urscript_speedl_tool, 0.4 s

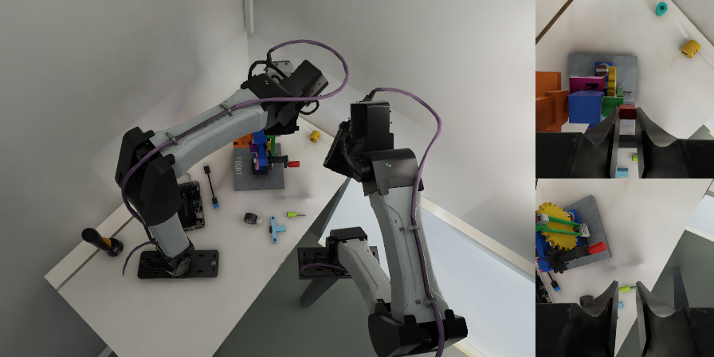R 154 625 379, -8 74 67, 93 30 -22, 17. L 30 641 486, -4 76 65, 100 -2 8, 15. Camera 837, 1 88 47, 100 -1 0

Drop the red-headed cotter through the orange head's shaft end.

speedl(in_tool([0.000, 0.000, 0.000, 0.00, 0.00, 0.00]), a=5) # right
rq_move(205) # right
speedl(in_tool([0.006, 0.001, -0.003, 0.01, 0.02, -0.03]), a=5) # left
rq_move(171) # left
